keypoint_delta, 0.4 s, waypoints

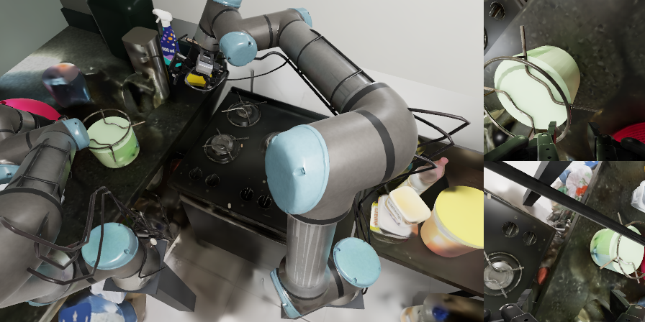R -164 626 679, -42 91 -1, -91 -42 -2, 88. L -566 727 570, 5 87 49, -86 29 -41, 40. Camera 1030, 0 84 54, 100 0 0

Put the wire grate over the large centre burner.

R500500500500500500500500500 L505555532505498501497501497
